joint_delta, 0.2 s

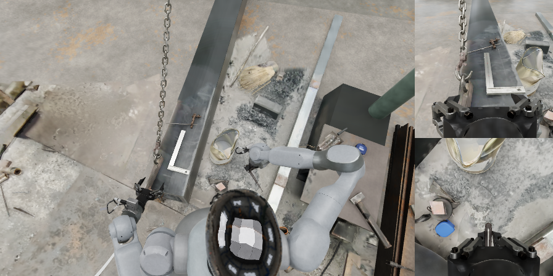R joints 33 52 -98 100 133 -41 37, 404 -161 240, 1 2 -100, 49 -87 -1, 13. L joints 109 -80 -76 -136 -13 35 46, 303 337 404, 79 -21 -58, -27 -96 -1, 97. Camera 19 57 1546, 41 2 -91, 1 -100 -2

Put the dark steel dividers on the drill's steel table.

R619495369534448501384487
